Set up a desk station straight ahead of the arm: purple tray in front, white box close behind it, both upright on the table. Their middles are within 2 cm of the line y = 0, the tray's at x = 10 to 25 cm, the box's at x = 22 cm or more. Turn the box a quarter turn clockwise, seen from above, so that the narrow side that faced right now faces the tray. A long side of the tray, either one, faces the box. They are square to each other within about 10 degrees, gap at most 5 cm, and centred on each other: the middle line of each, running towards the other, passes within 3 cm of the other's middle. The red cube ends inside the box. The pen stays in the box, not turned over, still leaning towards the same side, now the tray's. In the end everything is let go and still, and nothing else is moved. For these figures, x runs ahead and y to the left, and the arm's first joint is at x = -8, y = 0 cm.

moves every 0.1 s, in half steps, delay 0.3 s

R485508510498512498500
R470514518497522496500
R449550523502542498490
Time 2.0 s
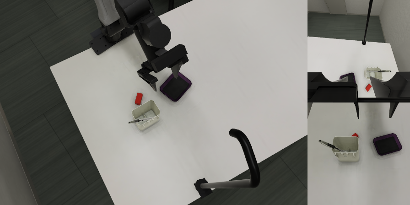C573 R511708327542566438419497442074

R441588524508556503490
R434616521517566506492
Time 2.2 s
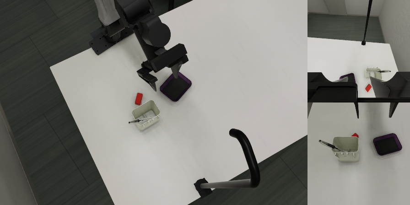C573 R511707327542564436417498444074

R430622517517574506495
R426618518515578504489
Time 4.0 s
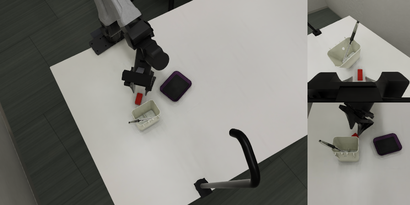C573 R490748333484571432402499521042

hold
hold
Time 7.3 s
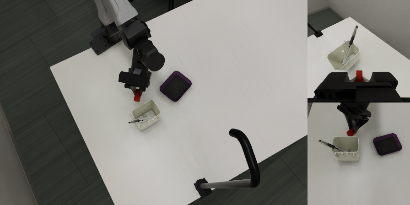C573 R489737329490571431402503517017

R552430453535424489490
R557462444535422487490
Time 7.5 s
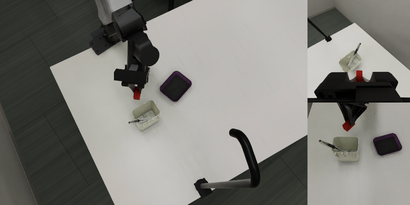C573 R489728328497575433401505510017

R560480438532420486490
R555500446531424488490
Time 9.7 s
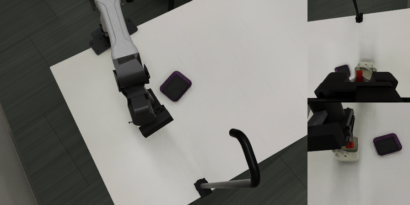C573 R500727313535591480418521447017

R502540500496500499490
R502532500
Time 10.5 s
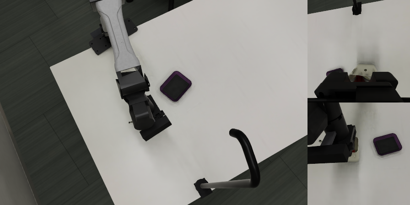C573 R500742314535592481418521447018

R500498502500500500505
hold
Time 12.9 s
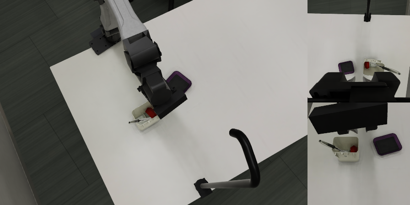C573 R507722326529593480423510437025

R563550578469498559500
R572552571464500551500
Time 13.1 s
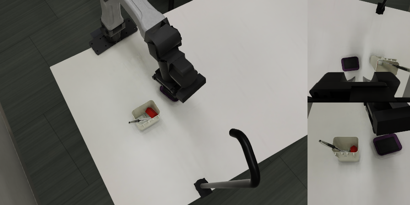C573 R516727340514597479430495429025

R563562548465504537500
R554574529465506523500
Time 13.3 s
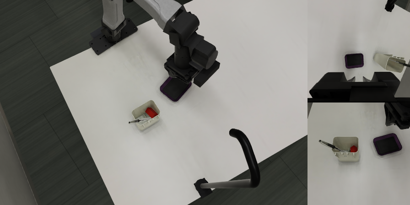C573 R520729347503597476435484426025

R539574503473508510500
R526572486480510503500
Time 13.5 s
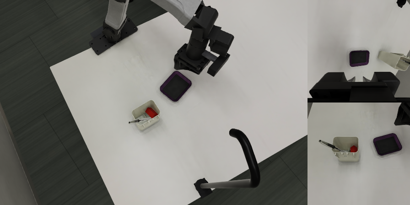C573 R526736357487594469445467424025

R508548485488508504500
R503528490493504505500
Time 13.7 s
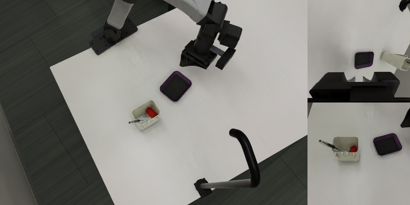C573 R530742359484592463445461427025

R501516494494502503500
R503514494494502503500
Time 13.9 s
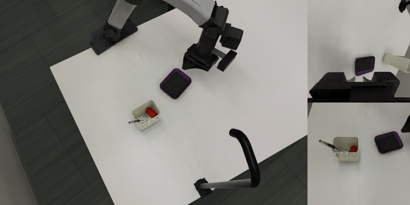C573 R531746358484591461443459429025

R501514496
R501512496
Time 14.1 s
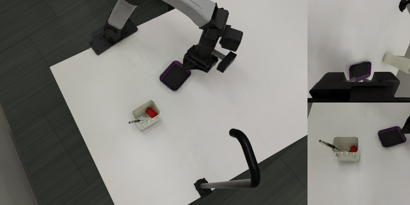C573 R531746357484590460443458429025

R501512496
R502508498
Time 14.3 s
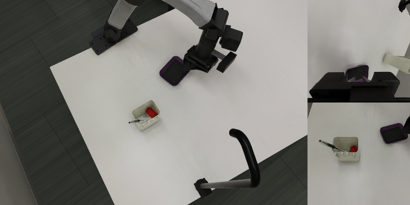C573 R531747357483590460443458429025

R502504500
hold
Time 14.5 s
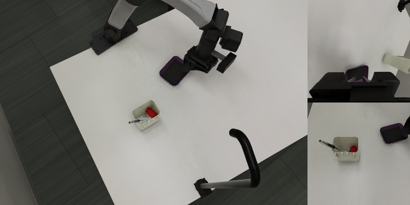C573 R531748357482589459443457430025

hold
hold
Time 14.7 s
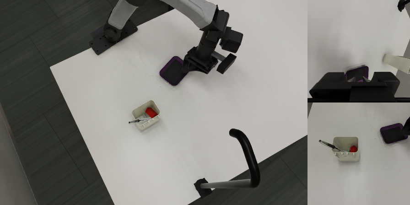C573 R531748357482589459443456431025

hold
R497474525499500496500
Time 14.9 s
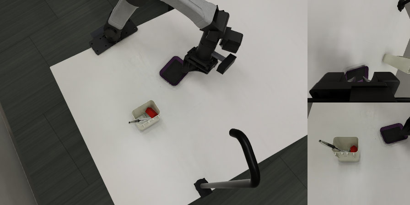C573 R531748357481589458443456431025

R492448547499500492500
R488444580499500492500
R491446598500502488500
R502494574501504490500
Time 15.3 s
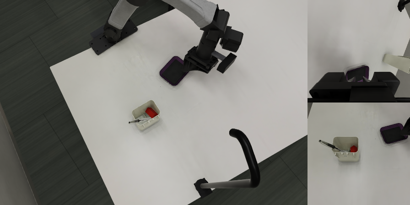C573 R531748360480589459444455430025

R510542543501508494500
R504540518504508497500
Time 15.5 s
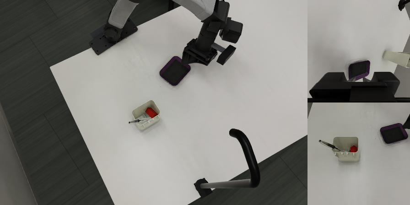C573 R530743367482589458446455429025

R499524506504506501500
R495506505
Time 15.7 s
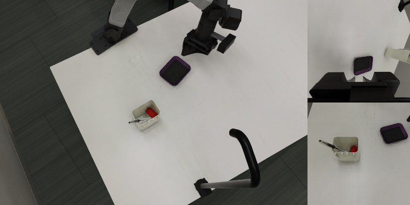C573 R531745372484589457445456429025

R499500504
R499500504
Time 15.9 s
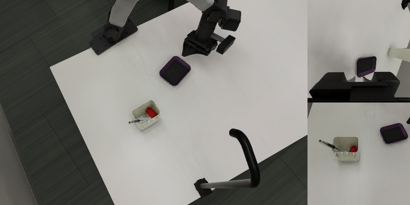C573 R531748372482588457444455430025

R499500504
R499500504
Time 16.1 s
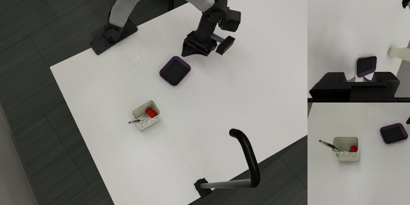C573 R531748373482589457444455430025

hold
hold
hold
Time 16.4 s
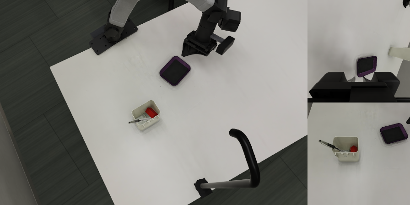C573 R531748373482589458444456430025

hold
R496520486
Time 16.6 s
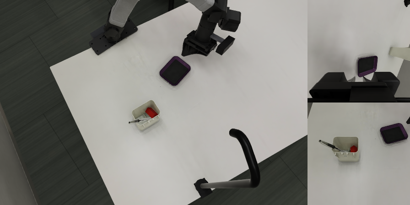C573 R531748373482589458444456430025

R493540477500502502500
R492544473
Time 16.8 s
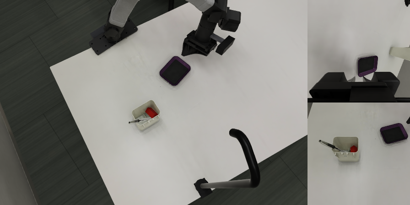C573 R531749373482589459444457430025

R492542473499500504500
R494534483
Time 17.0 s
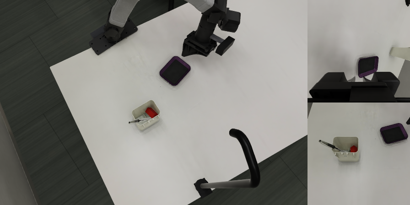C573 R532750373483590459442457430025

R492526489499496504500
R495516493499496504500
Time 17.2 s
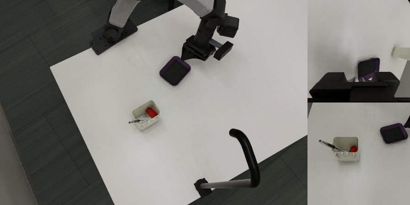C573 R531754371483590459441458432025

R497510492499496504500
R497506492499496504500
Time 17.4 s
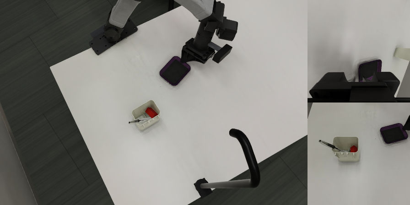C573 R531757370483590459440458432025

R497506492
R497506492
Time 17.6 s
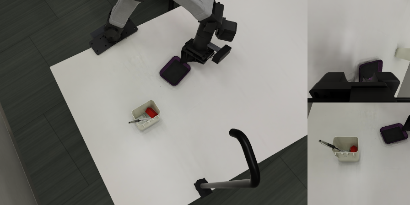C573 R531757370483590459441458432025

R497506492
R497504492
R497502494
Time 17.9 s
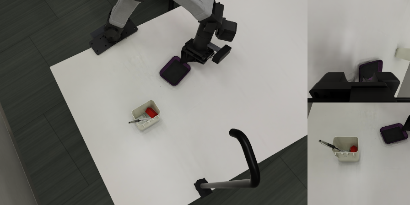C573 R531757370483590459441458431025

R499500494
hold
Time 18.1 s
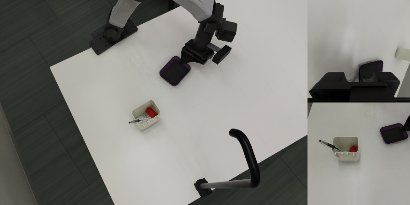C573 R531758370483590459442457431025

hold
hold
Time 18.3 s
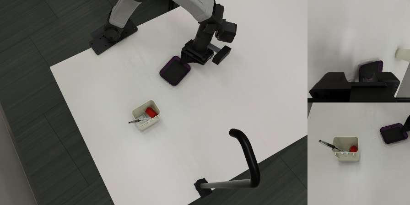C573 R530758369482589459442457431025

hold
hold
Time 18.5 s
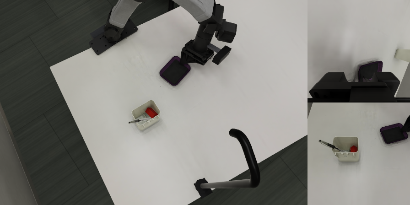C573 R530758369482589459443457431025

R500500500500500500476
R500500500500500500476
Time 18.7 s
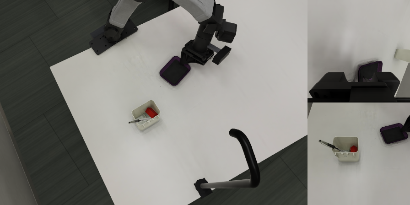C573 R530758369482589458443456431025

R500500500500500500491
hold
